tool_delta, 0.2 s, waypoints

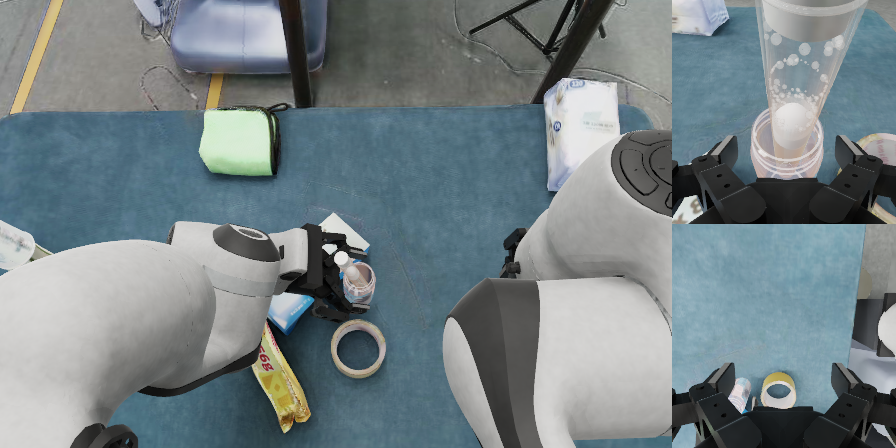R 195 572 128, 3 100 -2, 4 -2 -100, 85. L 21 800 234, 81 58 2, 2 -1 -100, 85. Camera 880, -3 92 39, 100 3 0

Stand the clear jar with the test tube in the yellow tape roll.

L502501496500500500500
